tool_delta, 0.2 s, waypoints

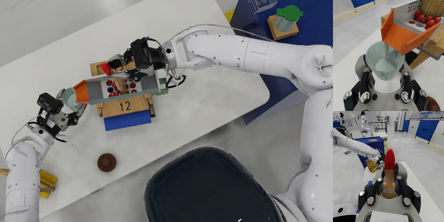R -147 906 301, -97 2 -24, -24 -1 97, 26. L -295 1112 271, 54 26 80, 83 0 -56, 74. Camera 1299, 0 98 20, 100 0 0

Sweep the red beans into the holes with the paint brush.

R500498517501500500474 L500500500500500500460
